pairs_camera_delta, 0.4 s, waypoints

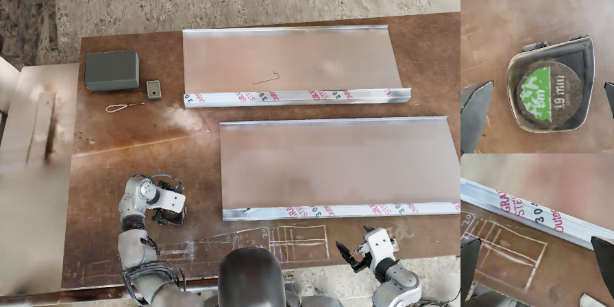R 313 213 917, -39 -43 81, 90 -38 22, 82. L -176 167 1087, 38 45 81, -29 89 -36, 82. Camera 1126, 0 -38 -93

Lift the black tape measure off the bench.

L: position x=+6 y=+20 z=+35 rotation rx=-0.5 ry=-0.7 rz=-0.2
